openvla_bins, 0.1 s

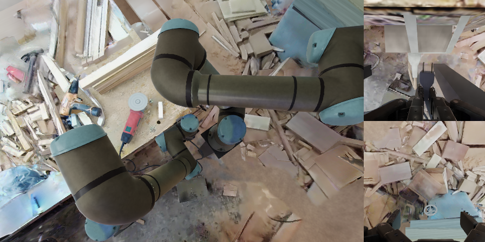R 554 -181 622, 39 -5 92, -58 -79 20, 88. L 36 100 1041, 2 29 96, 83 -54 15, 10. Camera 967, 0 -26 -97

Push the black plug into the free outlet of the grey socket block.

128 128 128 128 128 128 255 128 128 128 128 128 128 0
